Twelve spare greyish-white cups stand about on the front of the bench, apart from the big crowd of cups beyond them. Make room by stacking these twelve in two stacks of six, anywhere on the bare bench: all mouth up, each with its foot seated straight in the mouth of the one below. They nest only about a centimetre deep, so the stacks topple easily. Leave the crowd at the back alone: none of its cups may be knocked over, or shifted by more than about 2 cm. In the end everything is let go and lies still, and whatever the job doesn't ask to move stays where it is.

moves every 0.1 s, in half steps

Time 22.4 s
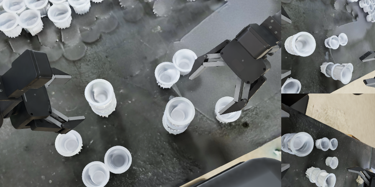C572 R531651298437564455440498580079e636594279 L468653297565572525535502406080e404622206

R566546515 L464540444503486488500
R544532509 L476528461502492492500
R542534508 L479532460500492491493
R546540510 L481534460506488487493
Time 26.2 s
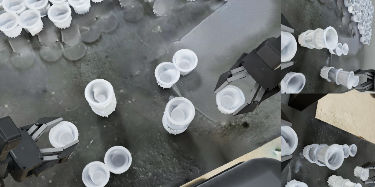C572 R544661299442569457441502581051e637586278 L463663285567557548560497420052e405621177

R462410520513498491500 L502410534497502512490
R462418520510498492500 L505416533497502512490
R468432516510498492500 L506428529499502513490
R467440514511498494500 L505438527499502513490e499506565
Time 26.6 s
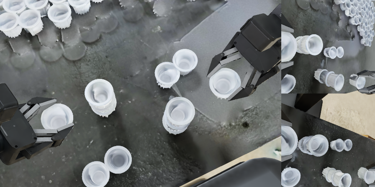C572 R538648302449577461441502581051e637586279 L462649290562565545560498420052e402620188

R475454511512498492500 L505454518495502511490e500504562
R479462508511500494500 L506462516495502511490
R488476503508500497500 L507478510498502508490
R493488501e495520502 L506486507
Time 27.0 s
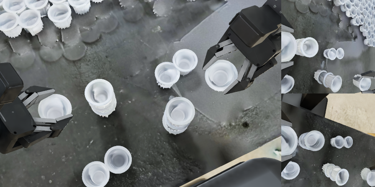C572 R535642304453581466441500581051e635592281 L463644292558570542559499419052e402620197

R497494501e497518501 L502496501
R496498498
hold
hold
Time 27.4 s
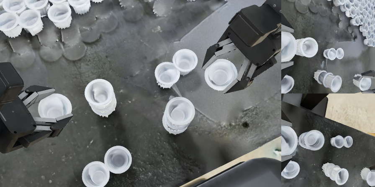C572 R535642304453581466441500581051e634595281 L463644292558570542559500419052e402620198

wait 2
R475498482499498502500 L525500518
R450496464 L550500536501500498490
R456494467 L545496532
R455496468498498504500 L543498531502500496490
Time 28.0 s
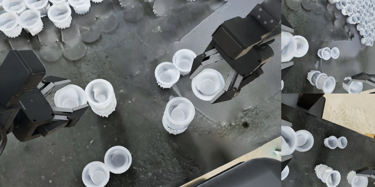C572 R528642298452581465441500581051e630604283 L471644297558569543559500419052e406624206

R451504467 L547504537
R453502463498498504500 L547504532502502496490
R462506472500498504500 L538508528
R468512479498498504500 L529512524503500497490
